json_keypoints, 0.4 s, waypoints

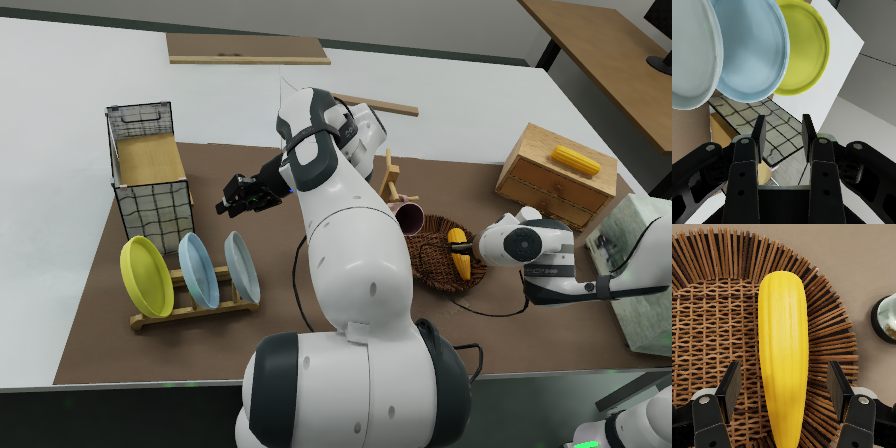R 482 -88 83, 58 -18 -80, -13 -98 13, 66. L 409 544 288, -3 73 -69, -36 63 69, 34. Camera -212 522 966, 64 -21 -74, -11 -98 18
{"right": {"points": [413.2, -66.1, 178.1, 488.0, -45.8, 76.9, 477.0, -130.6, 88.4]}, "left": {"points": [412.9, 456.8, 370.3, 399.0, 561.1, 306.5, 418.6, 526.7, 269.2]}}

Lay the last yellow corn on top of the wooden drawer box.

{"right": {"points": [442.1, -72.1, 139.0, 515.8, -51.6, 36.9, 502.9, -136.8, 47.4]}, "left": {"points": [376.6, 522.6, 359.1, 363.9, 626.9, 295.0, 383.3, 592.4, 258.0]}}
